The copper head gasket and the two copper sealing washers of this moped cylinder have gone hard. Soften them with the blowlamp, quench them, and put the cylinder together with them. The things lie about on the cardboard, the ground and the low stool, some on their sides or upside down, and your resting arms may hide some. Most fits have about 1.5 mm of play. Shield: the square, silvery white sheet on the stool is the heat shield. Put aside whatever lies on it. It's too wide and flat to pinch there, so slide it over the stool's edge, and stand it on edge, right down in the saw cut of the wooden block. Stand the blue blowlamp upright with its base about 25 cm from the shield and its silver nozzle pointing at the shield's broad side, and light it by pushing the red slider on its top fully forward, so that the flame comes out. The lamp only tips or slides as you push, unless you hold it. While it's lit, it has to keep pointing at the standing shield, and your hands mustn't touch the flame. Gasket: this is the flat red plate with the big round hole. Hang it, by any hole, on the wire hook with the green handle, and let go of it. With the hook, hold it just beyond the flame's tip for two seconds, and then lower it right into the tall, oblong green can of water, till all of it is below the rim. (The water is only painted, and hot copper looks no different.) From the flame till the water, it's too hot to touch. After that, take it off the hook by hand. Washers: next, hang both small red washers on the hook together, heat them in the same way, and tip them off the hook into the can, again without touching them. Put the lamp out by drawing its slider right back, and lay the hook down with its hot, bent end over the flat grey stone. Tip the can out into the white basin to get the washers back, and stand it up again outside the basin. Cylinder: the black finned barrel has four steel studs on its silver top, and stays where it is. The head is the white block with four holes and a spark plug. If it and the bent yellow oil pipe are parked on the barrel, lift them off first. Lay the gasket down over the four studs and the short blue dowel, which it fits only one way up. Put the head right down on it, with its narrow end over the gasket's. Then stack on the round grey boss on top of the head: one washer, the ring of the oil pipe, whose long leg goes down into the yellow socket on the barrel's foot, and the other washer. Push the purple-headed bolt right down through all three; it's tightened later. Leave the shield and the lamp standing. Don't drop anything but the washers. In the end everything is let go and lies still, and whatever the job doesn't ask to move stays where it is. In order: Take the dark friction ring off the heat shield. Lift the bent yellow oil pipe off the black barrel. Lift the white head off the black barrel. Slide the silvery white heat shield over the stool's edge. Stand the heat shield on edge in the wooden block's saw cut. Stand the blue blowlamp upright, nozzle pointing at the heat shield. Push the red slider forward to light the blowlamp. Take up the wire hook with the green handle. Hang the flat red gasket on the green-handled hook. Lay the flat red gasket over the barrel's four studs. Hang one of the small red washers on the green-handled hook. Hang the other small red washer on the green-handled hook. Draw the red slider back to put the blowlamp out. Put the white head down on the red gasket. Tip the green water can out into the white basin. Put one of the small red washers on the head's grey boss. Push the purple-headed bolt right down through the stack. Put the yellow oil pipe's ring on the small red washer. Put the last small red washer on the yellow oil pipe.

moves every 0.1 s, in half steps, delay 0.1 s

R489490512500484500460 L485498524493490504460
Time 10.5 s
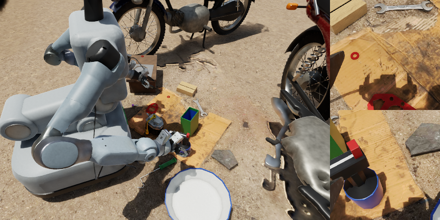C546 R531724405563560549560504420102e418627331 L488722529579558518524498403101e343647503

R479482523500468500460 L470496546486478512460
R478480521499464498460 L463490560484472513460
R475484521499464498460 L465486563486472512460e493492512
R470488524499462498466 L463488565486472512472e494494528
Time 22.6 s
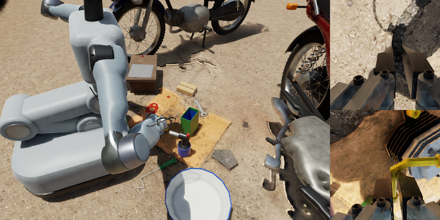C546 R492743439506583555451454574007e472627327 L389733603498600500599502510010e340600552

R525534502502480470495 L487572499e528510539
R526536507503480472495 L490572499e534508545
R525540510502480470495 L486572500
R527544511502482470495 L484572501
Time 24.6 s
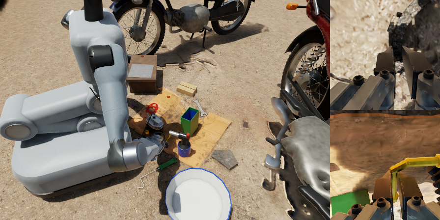C546 R505773445526572564414488549007e468649339 L385775603497600500599503510010e356623564

hold
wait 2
R500504500 L500506500
R503510501 L500512500
R502514499 L499514498
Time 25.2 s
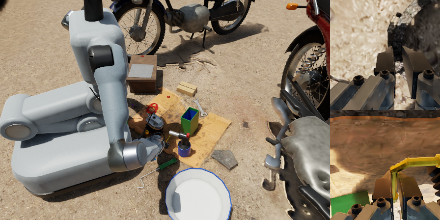C546 R505774445526572564414488549007e468650340 L385777603497600500599503510010e356624563

R500514500 L500512500
R500514500 L500512500
R500514500 L500514500
R502514499 L499514498e510504508
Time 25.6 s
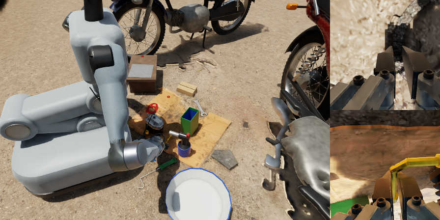C546 R505776445526572564414488549007e468652341 L385779603497600500599503510010e357626563

R502514499 L500512500e511502510
R500500500 L500500500
R500500500 L500500500500500500491
L500498500
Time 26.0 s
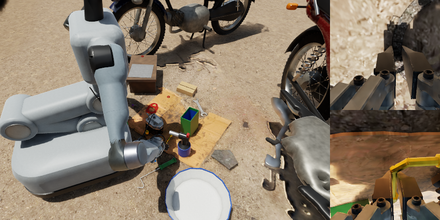C546 R505777445526572564414488549007e468652342 L385779603497600499600503509009e358626564

L500496500
hold
hold
hold
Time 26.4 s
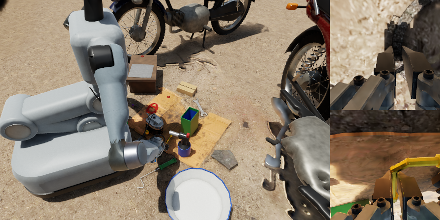C546 R505777445526572564414488549007e468653342 L385779603497600499600503509009e358626564

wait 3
R500504500 L500500500500500500514
R500506500 L500500500500500500514
R500508500 L500500500500500500512
R500508500
R500508500
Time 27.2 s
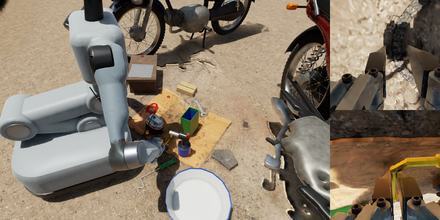C546 R505779445526572564414488549007e468653343 L385779603497600499600503509023e358625565

R502508499
R503508501 Le508492512
R502508499 Le509490513
R500500500 L500500500
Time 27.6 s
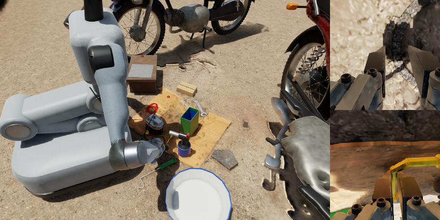C546 R505780446526572565414488549007e468654343 L385779604497600499600503509023e359624566

R500500500 L500500500
hold
hold
R499500498502500499522
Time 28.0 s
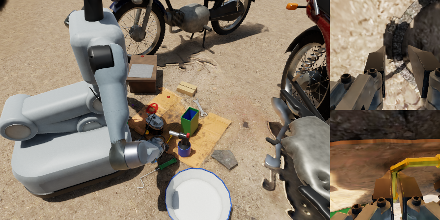C546 R505780446526572564414488549007e468654344 L385779604497600499600503509023e359624566

R499500498502500499522
R499502498500500500517
R498504497498500501506
R498504494
